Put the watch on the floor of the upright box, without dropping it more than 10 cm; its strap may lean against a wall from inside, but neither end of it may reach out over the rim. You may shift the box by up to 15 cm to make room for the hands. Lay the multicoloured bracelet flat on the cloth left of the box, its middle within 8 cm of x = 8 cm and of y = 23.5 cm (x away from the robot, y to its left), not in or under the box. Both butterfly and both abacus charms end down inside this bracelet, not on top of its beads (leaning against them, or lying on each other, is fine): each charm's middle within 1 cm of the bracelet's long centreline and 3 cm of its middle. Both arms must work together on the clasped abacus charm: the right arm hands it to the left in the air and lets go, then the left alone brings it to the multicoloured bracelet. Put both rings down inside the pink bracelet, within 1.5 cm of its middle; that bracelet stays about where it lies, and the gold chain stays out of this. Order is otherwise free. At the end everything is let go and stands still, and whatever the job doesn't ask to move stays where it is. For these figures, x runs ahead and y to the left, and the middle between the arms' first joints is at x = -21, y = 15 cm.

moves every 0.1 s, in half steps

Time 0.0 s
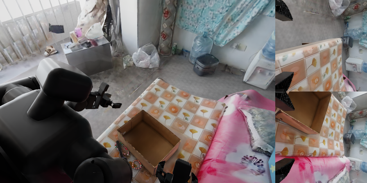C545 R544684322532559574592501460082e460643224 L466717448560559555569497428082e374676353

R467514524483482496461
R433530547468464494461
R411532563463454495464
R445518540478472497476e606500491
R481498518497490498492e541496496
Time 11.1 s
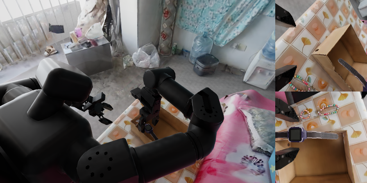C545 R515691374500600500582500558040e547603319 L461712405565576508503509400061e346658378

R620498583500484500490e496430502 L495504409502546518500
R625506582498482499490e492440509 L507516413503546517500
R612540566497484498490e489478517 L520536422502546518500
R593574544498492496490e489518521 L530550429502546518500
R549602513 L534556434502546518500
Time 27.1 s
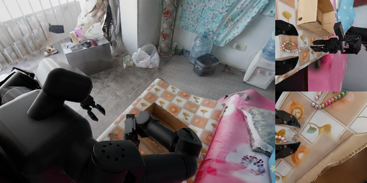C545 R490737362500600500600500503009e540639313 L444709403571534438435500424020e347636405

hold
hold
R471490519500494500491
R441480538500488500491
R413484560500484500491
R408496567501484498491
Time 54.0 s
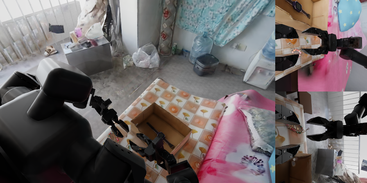C545 R493711369431528567570503571023e543639265 L482707373567546441435499424008e360646406

R503524459453518474500 L454514520543504540494
R492520461453518474500 L457518518542504542494
R492524461452518475500 L462532514542504542494
R493522460452518475500 L471542512540504541494
R497524465453518474500 L477548506540506541494
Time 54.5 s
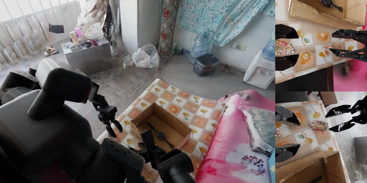C545 R495719359456570556585513551021e547626259 L470718378539585465433500425007e369642412

R499526468454518472500 L477552506540506541494
R499530480454518472500e502554573 L477554506540506541494
R500536488452516471500e493576598 L472556506541506544494
R504538498454518472500 L480552506535504537494
R512544500454520472500 L485546505529504529494
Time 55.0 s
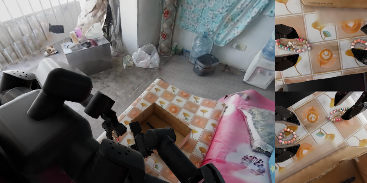C545 R495728354484596524595508530021e546638280 L463732379505600495431500428007e398646413

R513546502454522472500 L492536509516502515494
R513550499451522473500 L498530511509500508494e548472507
R509550497469512485500 L499518504e524480506
R513546499490504493500 L502502504
R507526493
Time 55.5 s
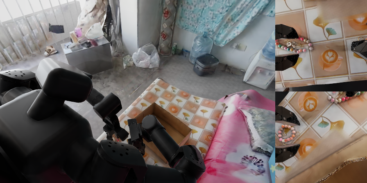C545 R497737354500600501598500517021e539647300 L462737381499600500431500428007e408642414

R496512492
R496506495
R498504496
R499504494
R499504494
R498504496
hold
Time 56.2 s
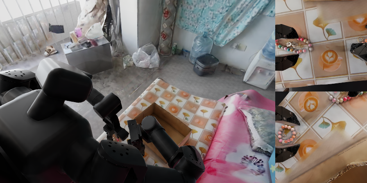C545 R497738354500600500598500518021e538648300 L462737381500600500431500428007e408641415

hold
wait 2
R500504500 L500500500500500500514
R501508498 L500500500500500500514
R499512497 L500500500500500500512
R499508497 L500500500500500500506
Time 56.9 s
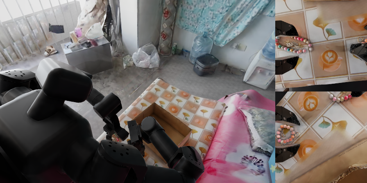C545 R497740353500600500598500518021e538648300 L462737381500600500431500428019e408641415

R498508499 Le511480509
R500510500 Le514474512
R498506499 L501500506
R498504499
R500506500
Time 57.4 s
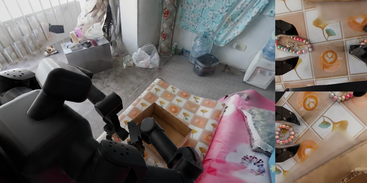C545 R496741353500600500598500518021e538649300 L463737381500600500431500428020e410639416

R500508500e504492505 Le512474510
R500500500
R500500500 L500500500
R500498500 L499502494
L497502493
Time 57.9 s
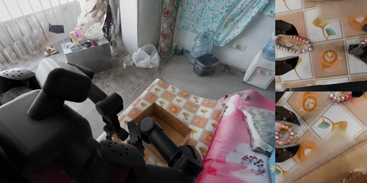C545 R496742353500600500598500518021e538648301 L463737381500600501431500428020e411637416

L499500494
R502500497 L498500496
R503500492 L498500496
R502500494500500500479 L498500496
R501500498500500500479 Le508482505
R503500499500500500485 Le508484505
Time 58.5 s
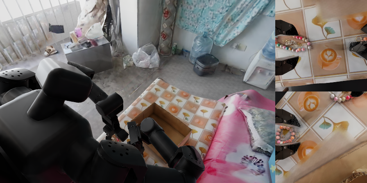C545 R496741353500600500598500518012e539648300 L462737380500600500431500428020e412636417

R501500498500500500488
R501500498500500500488
R501502498500500500488
R501498503 L500476500
R500496507 L500450500
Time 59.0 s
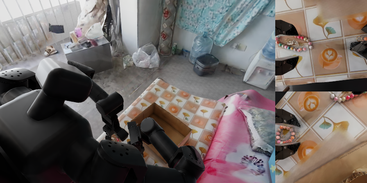C545 R496741353500600500598501518012e539647300 L462735380499600500431499428020e413634417

R501478506 L506460502
R499462504 L504484501e512466510
R501472503 Le511470509
R501488506 L501498506
hold
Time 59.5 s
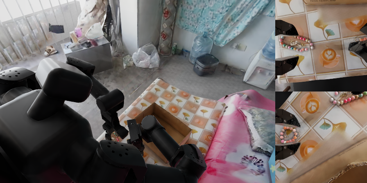C545 R496737353500600500598500518012e540646300 L462731380500600500431500428020e414630419

hold
hold
hold
hold
hold
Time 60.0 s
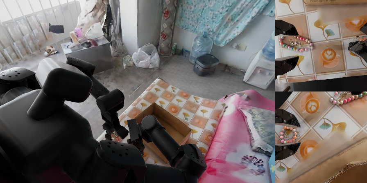C545 R496737353500600500598500518012e540646300 L462731380500600500431500428020e412629419

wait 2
R505504477 L485480512491500492500
R512506456 L471460522485500486500
R509512453 L460448536485500483500
R502514468 L463448531483500482500
R498508484 L462448532483500482500
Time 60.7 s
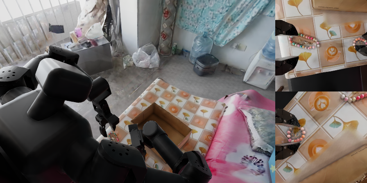C545 R498738346500600500598500518012e542645294 L456721385512598486431499428020e392618426

R499504494 L461448530485500483500
L475468520492500490500
L490488508
hold
hold
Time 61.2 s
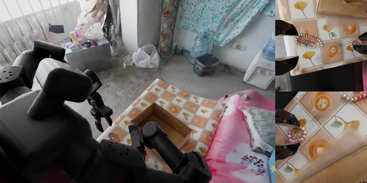C545 R498739346500600500598500518012e542645293 L452716388518596481431499428020e378612427

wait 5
R500498500500500500514
R500498500500500500512
R501482498500500500510
R502466497
R509450494
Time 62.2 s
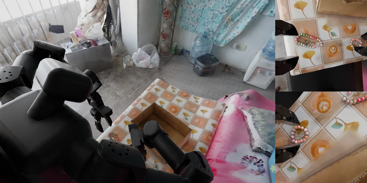C545 R498734345499600499598501517023e543644292 L452716388518596481430499428020e378612427

R513440487
R517432482
R518430480
R511458490
R506484499
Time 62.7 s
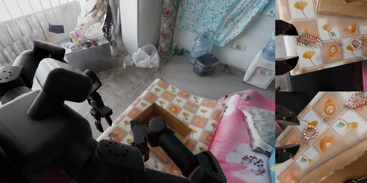C545 R501721341499600500598501517023e547637288 L452716388518596481430499428020e378612427

hold
hold
hold
hold
hold
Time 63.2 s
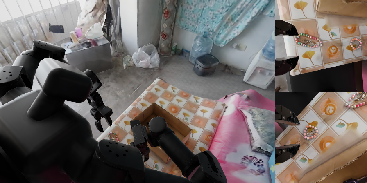C545 R501721341499600500598501518023e547637288 L452716388518596481430499428020e378612427

hold
hold
hold
hold
hold
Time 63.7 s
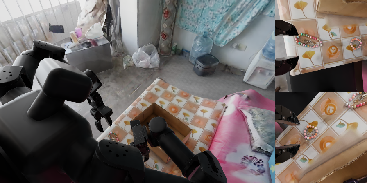C545 R501721341500600500598500518023e547637288 L452716388518596481430499428020e378612427

hold
hold
hold
hold
hold
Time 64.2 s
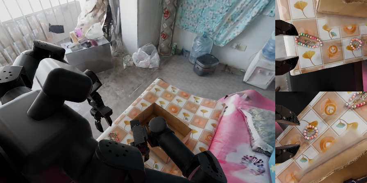C545 R501721341500600500598500518023e547637288 L452716388518596481430499428020e378612427

done
